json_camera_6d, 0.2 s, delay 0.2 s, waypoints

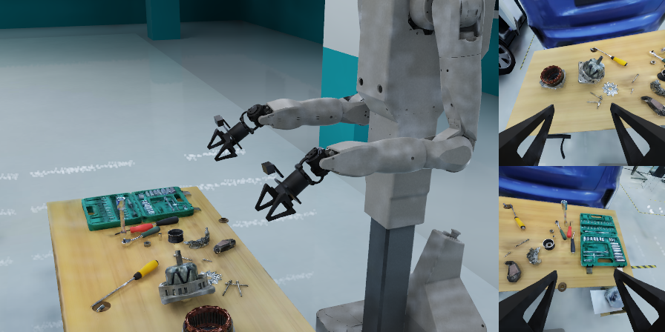R -128 -50 2096, -78 63 4, -33 -46 82, 89. L 42 128 1597, -74 67 -8, -29 -21 94, 89. Base. Camera 926, 0 -94 -34
{"right": {"position": [-0.128, -0.050, 2.096], "rotation": [-0.536, -0.627, -0.566, -0.329, -0.463, 0.823], "gripper": 0.089}, "left": {"position": [0.042, 0.128, 1.597], "rotation": [-0.610, -0.713, -0.345, -0.286, -0.208, 0.935], "gripper": 0.089}, "base": [0.000, 0.000, 0.000]}

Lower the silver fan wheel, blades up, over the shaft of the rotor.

{"right": {"position": [-0.128, -0.050, 2.096], "rotation": [-0.537, -0.626, -0.566, -0.329, -0.463, 0.823], "gripper": 0.089}, "left": {"position": [0.042, 0.128, 1.597], "rotation": [-0.611, -0.713, -0.345, -0.286, -0.208, 0.935], "gripper": 0.089}, "base": [0.016, 0.010, 0.000]}
